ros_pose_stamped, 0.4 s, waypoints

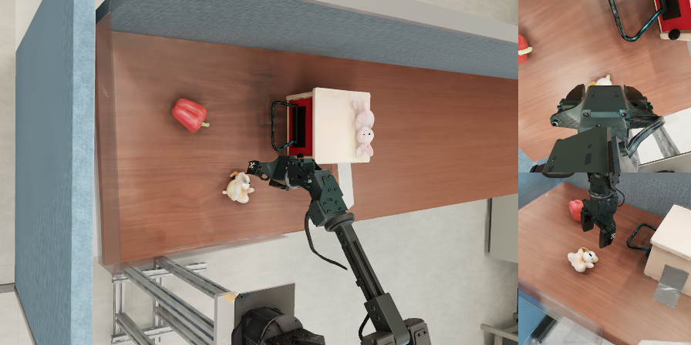R 314 27 76, 1 -1 -100, -38 -93 0, 52. Camera 356 493 762, -5 -55 -83, 1 -83 55
pose: {position: {x: 0.3138, y: 0.0266, z: 0.0760}, orientation: {x: 0.981, y: -0.192, z: 0.008, w: 0.001}}
gripper: {position: 0.0515}

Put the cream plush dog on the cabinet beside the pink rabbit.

pose: {position: {x: 0.3098, y: 0.0333, z: 0.0136}, orientation: {x: 0.979, y: -0.204, z: 0.008, w: 0.006}}
gripper: {position: 0.0530}
